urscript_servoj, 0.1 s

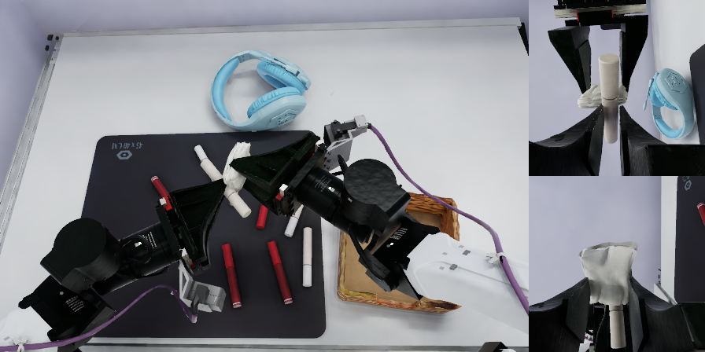R joints 43 85 35 46 -9 90, 277 40 220, 61 79 -7, -5 -4 -100, 37. L joints -37 54 15 36 26 90, 244 70 214, 46 -89 -3, -3 2 -100, 14. Camera 10 -17 737, 44 5 -89, 2 -100 -4
servoj([0.7432, 1.4871, 0.6193, 0.8049, -0.1589, 1.5721]) # right
rq_move(156) # right
servoj([-0.6473, 0.9342, 0.2705, 0.6330, 0.4549, 1.5713]) # left
rq_move(218) # left

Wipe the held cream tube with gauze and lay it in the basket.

servoj([0.7450, 1.3519, 0.4968, 0.7956, -0.1756, 1.5664]) # right
rq_move(255) # right
servoj([-0.6336, 0.9289, 0.2720, 0.6396, 0.4279, 1.5684]) # left
rq_move(255) # left
